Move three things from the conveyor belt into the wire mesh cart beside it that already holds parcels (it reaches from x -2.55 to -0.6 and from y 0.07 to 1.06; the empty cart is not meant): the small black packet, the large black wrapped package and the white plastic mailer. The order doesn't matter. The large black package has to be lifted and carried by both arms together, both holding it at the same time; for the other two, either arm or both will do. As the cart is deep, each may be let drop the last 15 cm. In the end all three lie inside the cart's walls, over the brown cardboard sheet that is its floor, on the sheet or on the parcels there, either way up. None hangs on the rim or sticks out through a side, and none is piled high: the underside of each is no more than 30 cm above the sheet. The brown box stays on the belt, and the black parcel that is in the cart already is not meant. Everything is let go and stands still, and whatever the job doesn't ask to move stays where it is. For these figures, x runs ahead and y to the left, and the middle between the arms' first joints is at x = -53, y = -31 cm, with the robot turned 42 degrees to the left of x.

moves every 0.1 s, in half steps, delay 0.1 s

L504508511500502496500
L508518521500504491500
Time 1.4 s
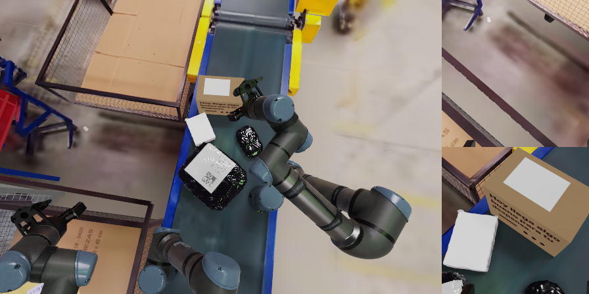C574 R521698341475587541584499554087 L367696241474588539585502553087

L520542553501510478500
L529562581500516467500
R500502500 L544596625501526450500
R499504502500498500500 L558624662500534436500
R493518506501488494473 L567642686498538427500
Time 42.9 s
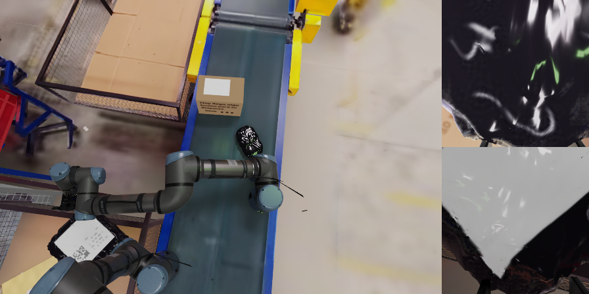C574 R328784237489586451403480487065 L347800149484589542597507522064

R472610316499492508500 L487616340500492509500
R483622330497492507500 L496624353500492509500
R492628349497492507500 L503626372499494506500
R498632363496494505500 L508628385499496506500
R504632381497496503500 L508626400
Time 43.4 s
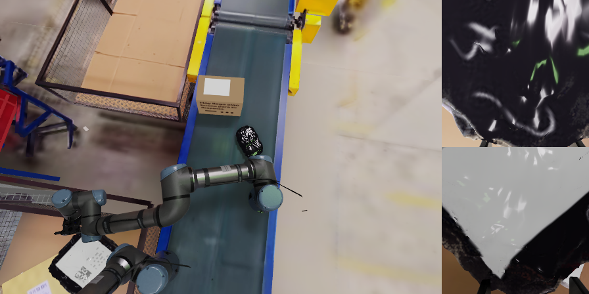C574 R324800211487586450404476483065 L345817124479588541596511525064

R508632391 L509624412
R511630404 L507622422500502500500
R514628412498502499500 L504622427
R516624417498504499500 L497622433501506498500
R518622422499506497500 L493622438502508496500
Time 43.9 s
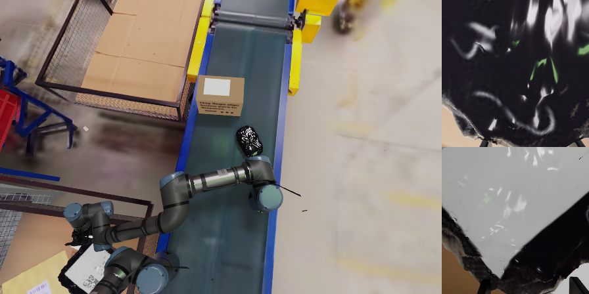C574 R324820197487585449405475483065 L345835109478589541596512526064

R521620430501510494500 L486622443502512495500
R523616436501514492500 L480622447504514491500
R521602444504516491500 L473612457504516491500
R520588452504516491500 L469600466507518490500
R517566462504514491500 L472578479506516492500
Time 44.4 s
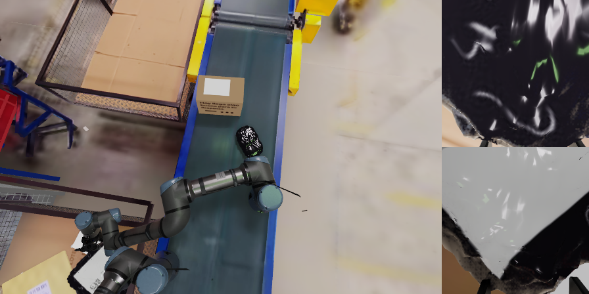C574 R327837188487586451403479489065 L343853100483589542598509520064

R513548471503512493500 L477558487506514492500
R510530478502508496500 L484538493505508494500
R506516483 L489522495504506495500
R504508486 L490512478
R505506489 L490506458
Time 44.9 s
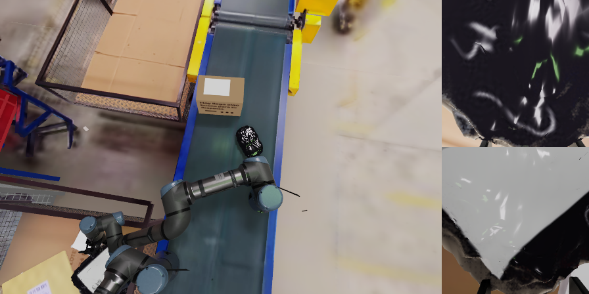C574 R328844185486587453402482495065 L340861096489589545599505514064

R504504491 L489504438
R502502496 L486502419
L491502432
L494500451
L497500472
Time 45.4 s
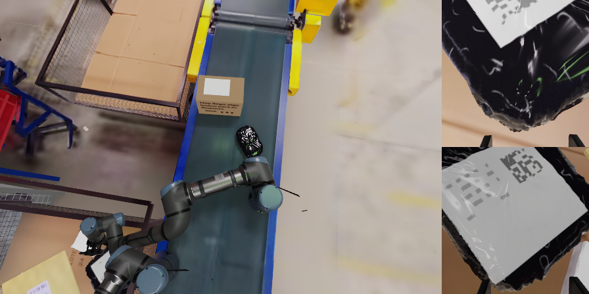C574 R329844183487587453402482494065 L338862088490588546599505513064

L499500487
L501500494
hold
hold
hold
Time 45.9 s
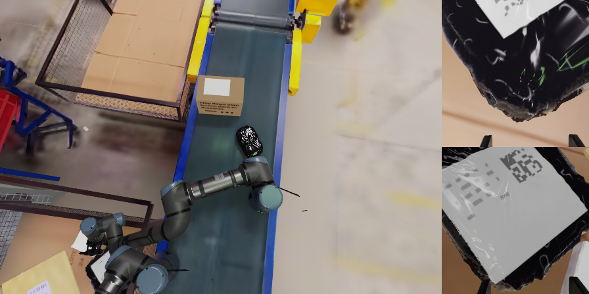C574 R329845183486587453402482495065 L338862085490588546599505513064

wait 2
R498490505500496500500 L504488502499498502500
R496480509499494502500 L507474503498494504500
R491450525498490505500 L514440504498490505500
R487424538497486507500 L517406501496486509500
R482384560496482509500 L519366502496486509500
R480358579495480511500 L520334505493484510500
R480336597496482509500 L514314508497488507500
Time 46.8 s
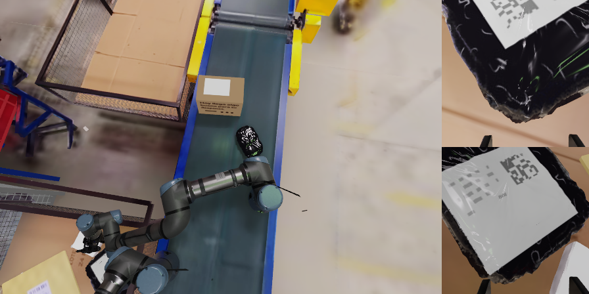C574 R327836188487586451403479489065 L340852085485588544598508518064

R482322608497486507500 L508304512498490505500
R488322620498490504500 L502304514498494504500
R494324625500496500500 L497308516
R502330641 L493318516
R509334654502502495500 L489326519
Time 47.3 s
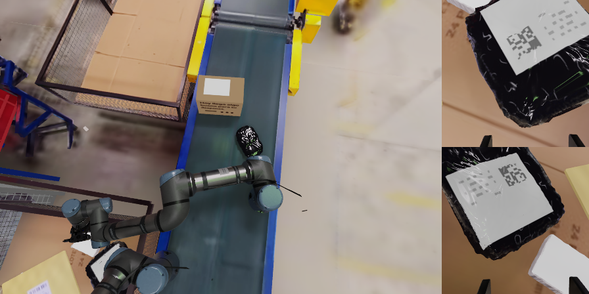C574 R324810204487585449404476483065 L341824087481589542597510523064

R521348672502504495500 L488342521
R532360686501506492500 L487354518
R546380699500508491500 L492372518
R560400707499510488500 L494386517
R583416705498516486500 L493396530
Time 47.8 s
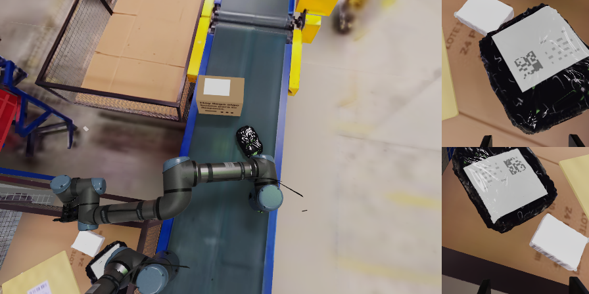C574 R328788231489586450403479485065 L340801089480588542597511523064

R601424698497524483500 L490402542
R629424679498540479500 L479402572500496496500
R651418661498554475500 L468402600500492491500
R677406637502574470500 L460404642504478477500
R697394618505590465500 L452406674504468467500
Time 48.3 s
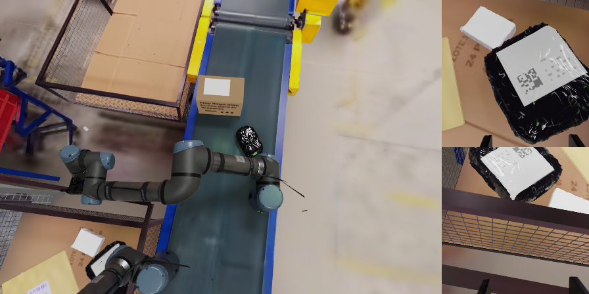C574 R343776259489587451401488501065 L338786097481589542597509524064

R713386606507602461500 L455414701508452449500
R722380596507608459500 L462420720509438436500
R719384588507608459500 L468426731510428425500
R711388582509604460500 L473430738510422419500
R693408574509590467500 L476434742512420415500
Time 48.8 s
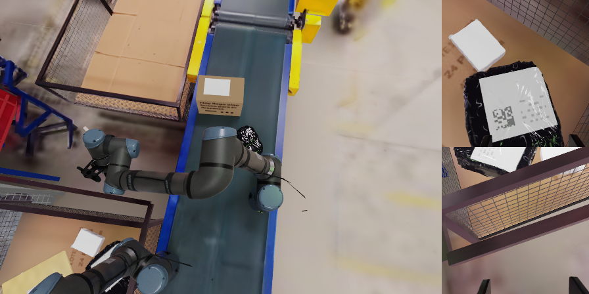C574 R374758276484591461414507550065 L331773127495590543586482548064

R676426567509576471500 L477434744511420413500
R672454562508556477523 L485440755513434414500
R671474560507540484523 L493446767515448414500
R690496566508528486523 L508462774519478423500
R709510571509518489523 L519474777524502432500
